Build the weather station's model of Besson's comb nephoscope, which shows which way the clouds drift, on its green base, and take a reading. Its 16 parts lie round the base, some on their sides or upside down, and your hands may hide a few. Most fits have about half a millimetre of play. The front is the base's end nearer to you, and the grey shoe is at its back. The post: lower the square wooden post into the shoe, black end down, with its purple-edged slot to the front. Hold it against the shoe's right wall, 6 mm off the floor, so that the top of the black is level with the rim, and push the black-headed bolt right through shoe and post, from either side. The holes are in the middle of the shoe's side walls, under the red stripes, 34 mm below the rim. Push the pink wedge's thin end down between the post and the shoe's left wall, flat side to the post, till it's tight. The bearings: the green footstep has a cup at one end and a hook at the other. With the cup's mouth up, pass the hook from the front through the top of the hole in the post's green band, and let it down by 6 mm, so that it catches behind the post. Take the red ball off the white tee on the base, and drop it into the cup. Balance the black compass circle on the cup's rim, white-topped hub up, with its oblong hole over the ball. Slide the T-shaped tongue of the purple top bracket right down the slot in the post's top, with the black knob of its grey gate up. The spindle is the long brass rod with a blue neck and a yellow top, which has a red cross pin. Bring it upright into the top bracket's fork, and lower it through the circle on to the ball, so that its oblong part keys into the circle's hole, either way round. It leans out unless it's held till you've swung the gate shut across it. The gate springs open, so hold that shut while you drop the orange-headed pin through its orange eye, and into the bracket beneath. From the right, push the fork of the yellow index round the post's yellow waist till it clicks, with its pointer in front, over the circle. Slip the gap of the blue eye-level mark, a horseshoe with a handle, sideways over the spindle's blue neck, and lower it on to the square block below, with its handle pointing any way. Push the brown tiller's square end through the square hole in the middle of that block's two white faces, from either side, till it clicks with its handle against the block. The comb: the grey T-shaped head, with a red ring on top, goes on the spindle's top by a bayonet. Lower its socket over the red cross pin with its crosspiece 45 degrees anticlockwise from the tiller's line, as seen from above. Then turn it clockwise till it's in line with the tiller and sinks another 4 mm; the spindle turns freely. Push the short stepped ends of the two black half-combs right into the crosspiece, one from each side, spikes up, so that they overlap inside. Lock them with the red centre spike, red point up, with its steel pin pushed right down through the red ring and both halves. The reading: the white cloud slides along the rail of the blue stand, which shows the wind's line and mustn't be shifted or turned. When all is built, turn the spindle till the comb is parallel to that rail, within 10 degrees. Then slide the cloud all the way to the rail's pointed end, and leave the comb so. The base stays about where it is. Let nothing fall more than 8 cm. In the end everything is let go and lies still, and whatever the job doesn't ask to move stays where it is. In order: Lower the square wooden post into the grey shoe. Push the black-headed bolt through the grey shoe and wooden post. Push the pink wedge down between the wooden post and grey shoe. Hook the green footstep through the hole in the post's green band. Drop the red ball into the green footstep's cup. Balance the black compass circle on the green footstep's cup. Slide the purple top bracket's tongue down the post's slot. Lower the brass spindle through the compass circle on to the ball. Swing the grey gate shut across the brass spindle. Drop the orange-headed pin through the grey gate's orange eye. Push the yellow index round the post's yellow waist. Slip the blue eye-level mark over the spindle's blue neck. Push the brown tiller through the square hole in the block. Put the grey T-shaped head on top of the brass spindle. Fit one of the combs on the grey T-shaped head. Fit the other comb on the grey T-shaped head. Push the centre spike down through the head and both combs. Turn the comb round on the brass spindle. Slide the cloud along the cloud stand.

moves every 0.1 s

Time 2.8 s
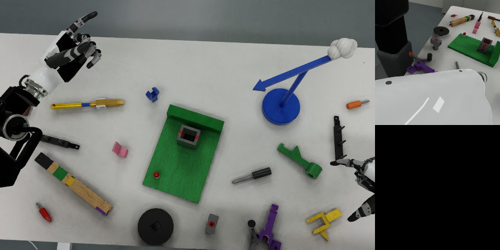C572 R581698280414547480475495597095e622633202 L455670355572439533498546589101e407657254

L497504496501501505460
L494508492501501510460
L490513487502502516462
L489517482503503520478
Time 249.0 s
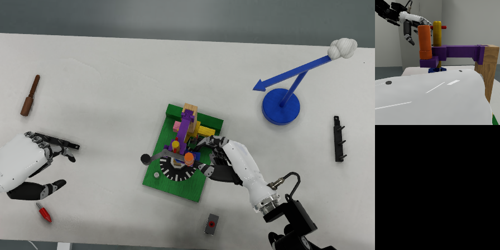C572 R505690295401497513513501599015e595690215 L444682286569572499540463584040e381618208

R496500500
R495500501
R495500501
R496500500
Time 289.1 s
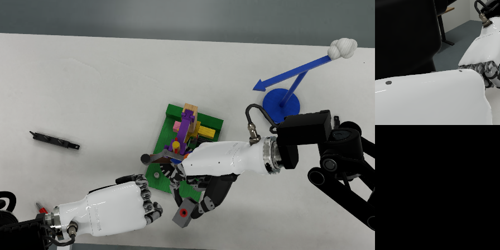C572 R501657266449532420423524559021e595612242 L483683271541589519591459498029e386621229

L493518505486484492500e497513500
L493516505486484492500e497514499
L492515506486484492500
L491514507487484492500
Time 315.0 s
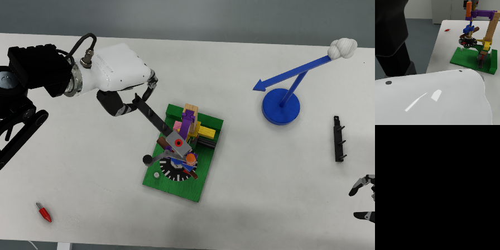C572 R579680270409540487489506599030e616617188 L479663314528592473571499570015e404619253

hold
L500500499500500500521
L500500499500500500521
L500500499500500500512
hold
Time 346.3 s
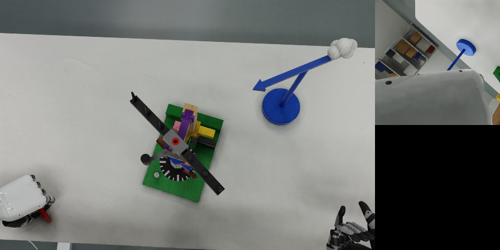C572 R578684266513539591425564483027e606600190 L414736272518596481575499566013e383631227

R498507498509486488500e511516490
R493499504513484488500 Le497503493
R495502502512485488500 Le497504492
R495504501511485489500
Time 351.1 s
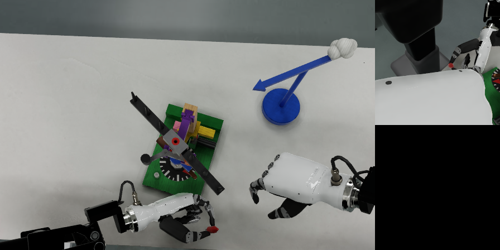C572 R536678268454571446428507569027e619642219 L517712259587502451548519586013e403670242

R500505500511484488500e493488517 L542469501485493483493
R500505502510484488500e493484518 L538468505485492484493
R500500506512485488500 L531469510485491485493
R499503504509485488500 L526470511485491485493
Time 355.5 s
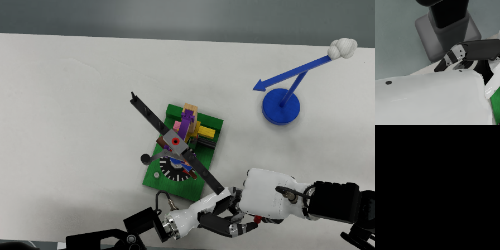C572 R535689265496588452413520545013e614633229 L537694263588461474540534585022e417683239

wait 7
L496504500
L492508500
L488513501
L487515501
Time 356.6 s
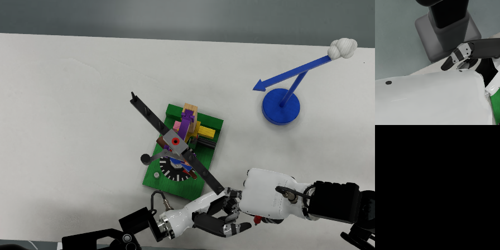C572 R535689265496588452413520545013e614633229 L533696263588461473541533585022e415683237

R500490509502501501492 L486511500503500501500
R499480517504502501492e497486500 L486506499507501501500
R498466526507503502492e495480501 L476496497509502498500
R495453533510503503492 L465488494511503496500
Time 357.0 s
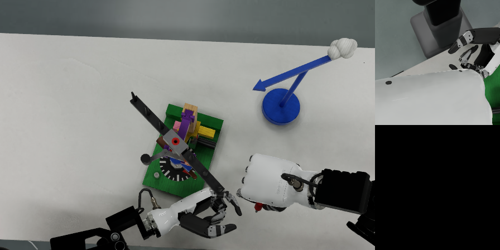C572 R534679272492590458414515548013e613628230 L525696262586462467544523587022e409680235

R491448531509502504492 L451490497504501496500
R486446527508501504492 L441494501495499496500
R480447525508499504492 L437501505493497500500
R475448524508497503492e478473514 L438505507494497503500
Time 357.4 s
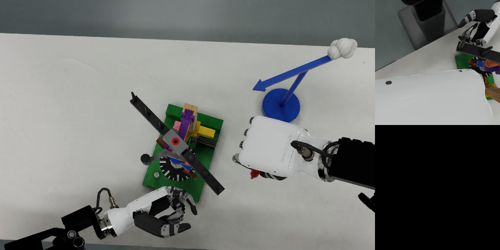C572 R529658283487594467414506550013e607622235 L502693263585457469544525586022e394669229

R467453524508497502492e471469517 L438506509495497506500
R460452525510496501492 L437507511495497509500
R451468521511495498492 L437504513497497512500e478462480
R444481518512494497492 L438502516499497513500e483463481
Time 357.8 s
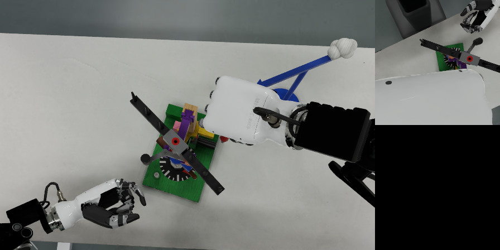C572 R513643294488597480412499547013e594612243 L476695268590466474538535586022e384654222

R448499507509492496492 L440496520501497514500
R455511500507492495492e467487511 L442489524503496514500
R469516497504494496492e477490505 L447479526506496513500
R478510495504494498492 L452475526506496513500
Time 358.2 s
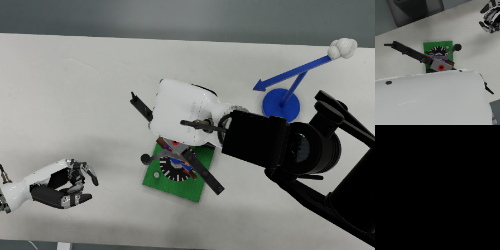C572 R497646295495599488408500538013e583609248 L453689278596485477527536589022e380639218

R490513497502497498492 L464476522506496510500
R495514498 L473479518506497507500
R498509500 L486489509503498503500
R499504500 L495496504
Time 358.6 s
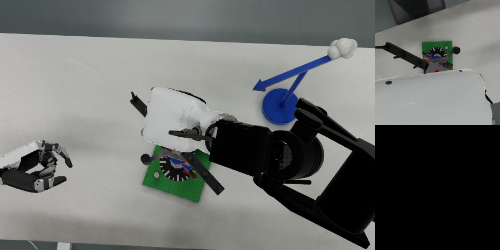C572 R495650294497599489407501537013e581610249 L444683284598494480521532592022e380632216

R500501500
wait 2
R501502501
R501503501501500499492
R501504501
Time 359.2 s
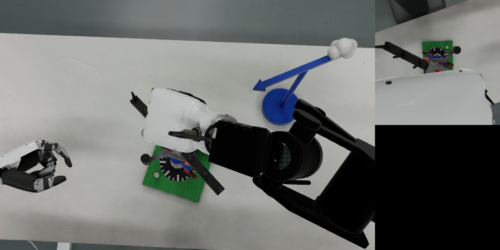C572 R495651295497599490407501537013e581610250 L444683284598494480521532592022e380632216

R500503500
R500505500
R500506500
R500506500
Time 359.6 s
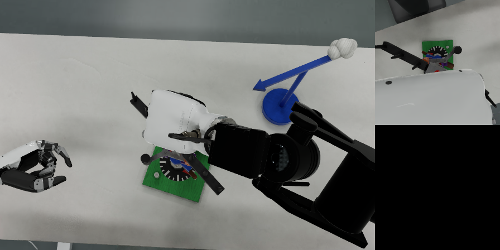C572 R495653295497599490407501537013e582611250 L444683284598494480521532592022e380632216

R500506500
R500504500
hold
hold
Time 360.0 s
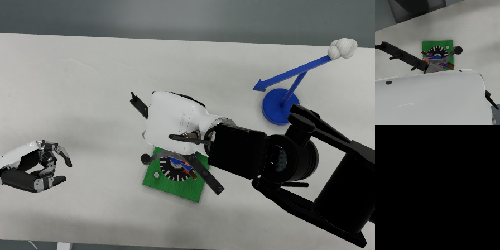C572 R495654295497599490407501537013e582611250 L444683284598494480521532592022e380632216

hold
R500504500
R500508500
R500508500
R501508499
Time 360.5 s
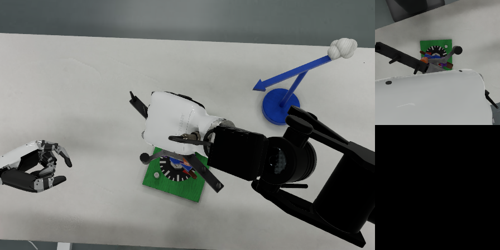C572 R495655295496600491407500537013e582612250 L444683284598494480521532592022e380632216

R502509499
R502510499
R503509498
R504509498
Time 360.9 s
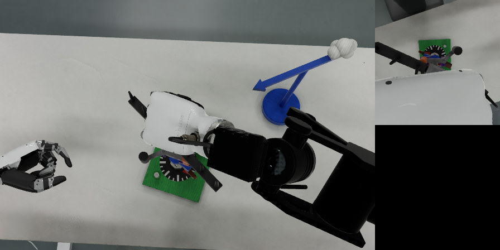C572 R494655295495600492407499537013e582613251 L444683284598494480521532592022e380632216

R504509498
R504509498
R504509498
R504509498
R504509498
R503509498
R503509498
R504509498
R504509498
R503509498
R503509498
R503507499498500497492
R502504499498500496492
R501503500497500496492
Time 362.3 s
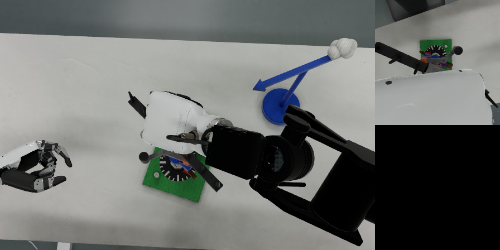C572 R494655295497600490407501536013e581612251 L444683284598494480521532592022e380632216

R500501500498500496492
R499499500498500496492
R498497501498500497492
R498498501
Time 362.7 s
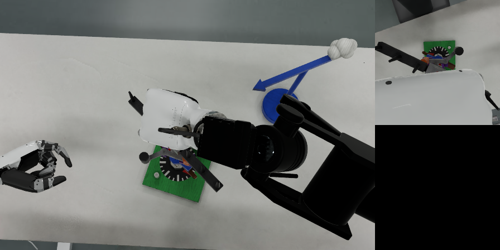C572 R494655296501599487407506536013e578610251 L444683284598494480521532592022e380632216

hold
hold
hold
R500503500
R501508500
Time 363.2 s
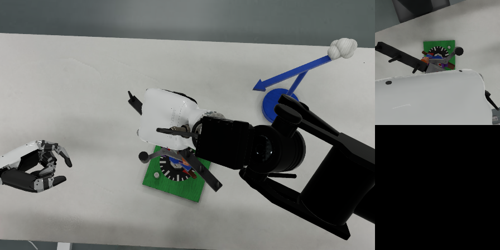C572 R493655296501599488407506536013e578610251 L444683284598494480521532592022e380632216

R501509500
R502510500
R502511499
R503512499
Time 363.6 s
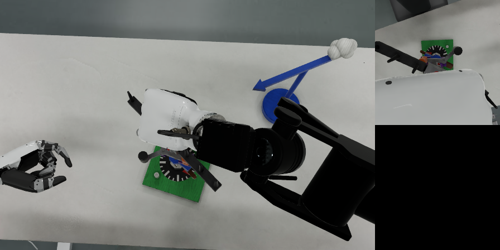C572 R493656296500599489407504536013e578611251 L444683284598494480521532592022e380632216

R503511499
R503511499
R503511498
R503511498
R503510498
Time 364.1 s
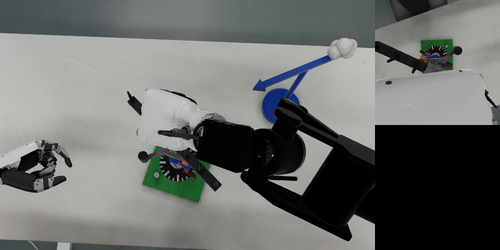C572 R493656296500599489407504536013e578611252 L444683284598494480521532592022e380632216

R503510498
R503511498
R503511498
R503510498
R503510498
R503510498
R503510498
R503510498
R503508499498501498492
R502506499497502498492
R501504500497503498492
R501502500497502499492
R500500500498502500492
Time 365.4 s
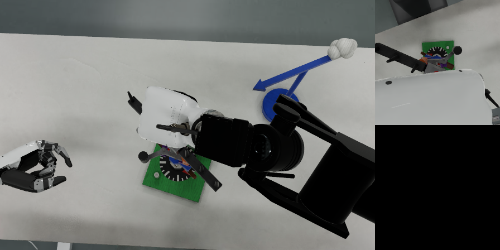C572 R493656296500599486408505539013e577611252 L444683284598494480521532592023e380632216

R500498501498503500492
Re497494497
Re498494497
hold
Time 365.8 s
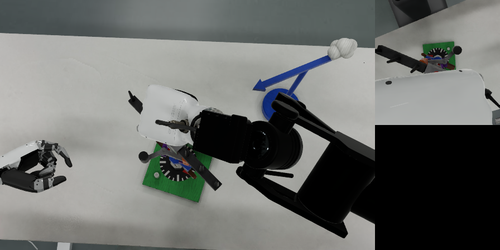C572 R493656297500599484409506541013e576610251 L444683284598494480521532592023e380632216

hold
hold
hold
R500504500
R500510500
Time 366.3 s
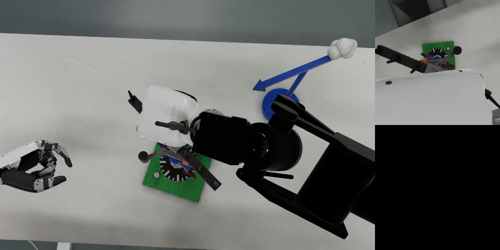C572 R493656297500599485409506541013e577610251 L444683284598494480521532592023e380632216

R501510500
R501508500
R501508500
R501509499
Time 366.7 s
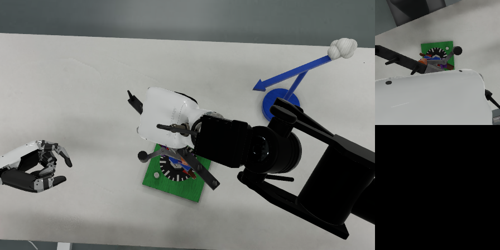C572 R493657297499599486409505541013e577611252 L444683284598494480521532592023e380632216

R502509499
R502508499
R502508499
R502508499
R502508499
R502508499
R502508499
R502508499
R502507499
R502507499
R502508499
R502507499
R502507499
R502507500499500499521
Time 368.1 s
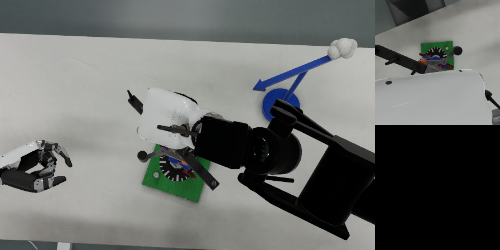C572 R493658297498599486409504541013e578611252 L444683284598494480521532592023e380632216

R502507500499500499521
R502507499499500498510
R500503498499500499505
hold
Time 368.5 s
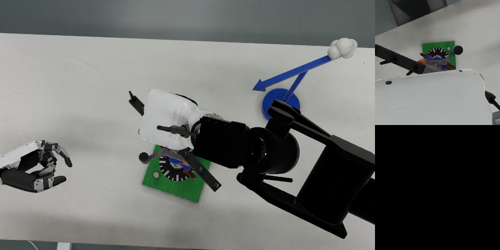C572 R493660296500599485409506541021e577611252 L444683284598494480521532592023e380632216

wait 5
R502495502
R504491505
R506485508
R507482509
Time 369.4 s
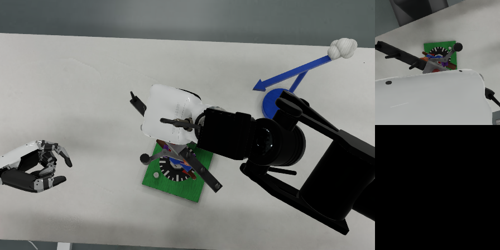C572 R495656298500599484409507540021e577610251 L444683284598494480521532592023e380632216

R503478506501500504500
R498475502501500507500
R491467495500500513500
R485460489499500518500
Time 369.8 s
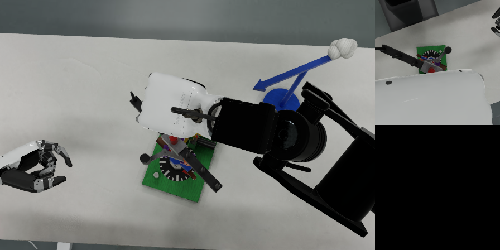C572 R492644296486598483408493540021e580609250 L444683284598494480521532592023e380632216

R486458487497501520500
R487456486496501522500
R491456487495501522500
R495459488494502521500
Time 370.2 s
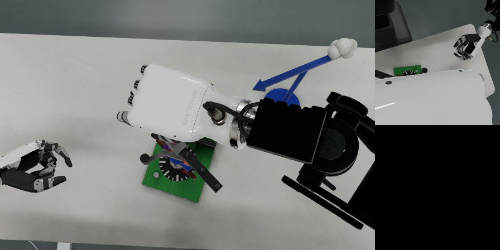C572 R486627290459588478414470541021e586611248 L444683284598494480521532592023e380632216

R498461490492503521500
R501464491491503520500
R505466494490504520500
R507468496489504519500
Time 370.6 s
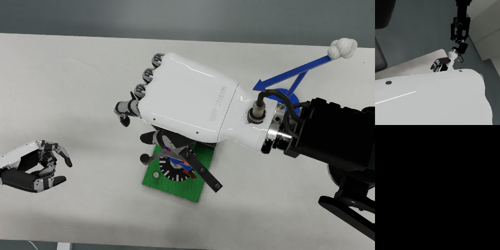C572 R486609285430565469431448550021e593616247 L444683284598494480521532592023e380632216

R511474500488505518500
R512477502487505518500
R514482505486506516500
R516484507485506516500e515508492
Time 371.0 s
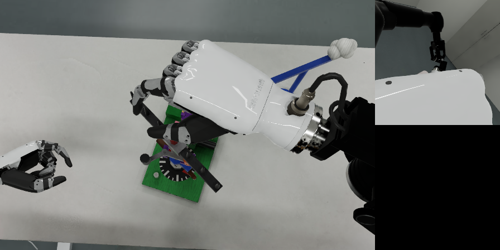C572 R490599285414536464449444565021e598621244 L444683284598494480521532592023e380632216

R518488510484506515500
R519491512484507514500
R519495513484507514500
R520500515483506513500
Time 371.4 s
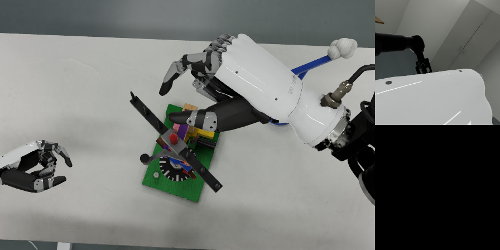C572 R498595289406507467467452581021e604625241 L444683284598494480521532592023e380632216

R521505517482506512500
R521507517481507511500
R521511517481507511500
R521513517481507511500
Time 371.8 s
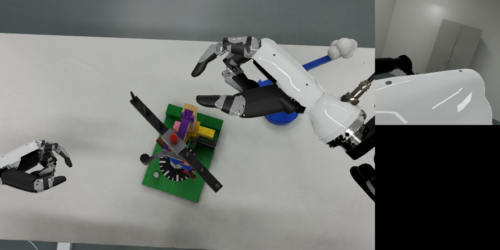C572 R506599296405482476482472594021e608630238 L444683284598494480521532592023e380632216

R521519518480507510500
R520521517481507509500
R520524517480507508500
R520526516480506508500
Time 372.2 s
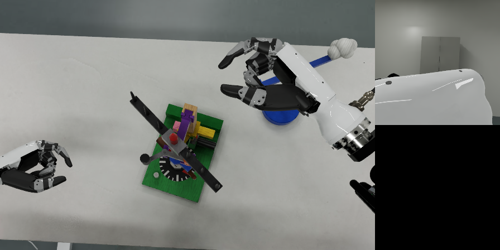C572 R513606301407465491492496600021e611634234 L444683284598494480521532592023e380632216

R519529514480506508500
R518531513479507508500
R517534510479506508500
R517535509479506508500
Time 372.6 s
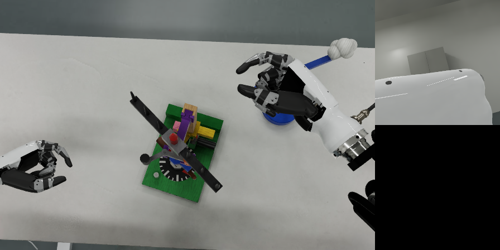C572 R521621306414451514499529596021e614639230 L444683284598494480521532592023e380632216

R516538507479506507500
R514539505479505507500
R513540502479505507500
R512540500479505506500
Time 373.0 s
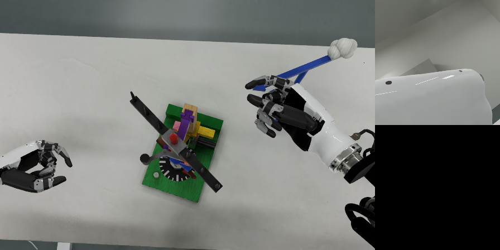C572 R526637307422449536500557582021e616643226 L444683284598494480521532592023e380632216

R510540497479505506500
R509540496479504507500
R507540493478503507500
R506540491478504507500
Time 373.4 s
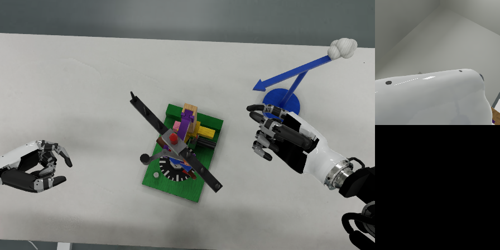C572 R529654304430455555496580560021e617646223 L444683284598494480521532592023e380632216

R503539487479503507500
R501538485479502508500e503502492
R499536484479502508500e503500493
R499531484480502508500
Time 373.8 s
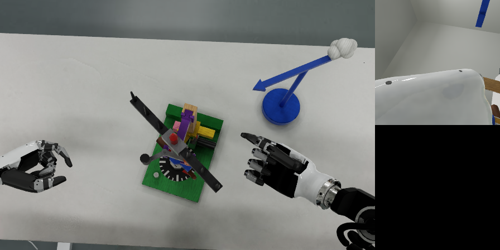C572 R528669297437466570485593532021e618649220 L444683284598494480521532592023e380632216

R497530481480501509500
R494530479479501509500
R491527477479501510500
R490524477480500511500e501501498
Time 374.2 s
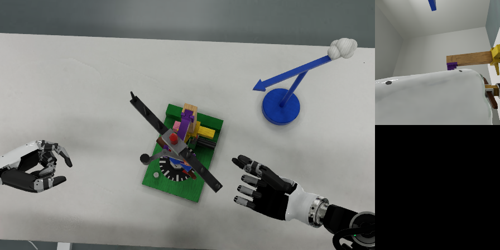C572 R525679290442477578472596507021e618652218 L444683284598494480521532592023e380632216

R489520477480500511500e501499499
R491512481483501511500
R488512479482500512500
R486511478481500513500
